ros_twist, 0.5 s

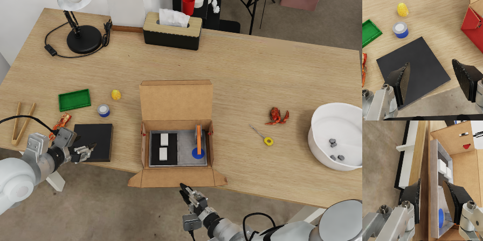R 472 -2 45, 65 65 -39, 46 8 89, 29. L 544 307 150, 67 -18 -72, -28 -96 -2, 51. Camera 170 -43 1049, 48 7 -88, 15 -99 0

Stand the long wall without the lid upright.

right_twist: {linear: {x: 0.019, y: 0.018, z: -0.012}, angular: {x: 0.00, y: 0.00, z: 0.00}}
right_gripper: {position: 0.030}
left_twist: {linear: {x: 0.000, y: 0.000, z: 0.000}, angular: {x: 0.00, y: 0.00, z: 0.00}}
left_gripper: {position: 0.052}
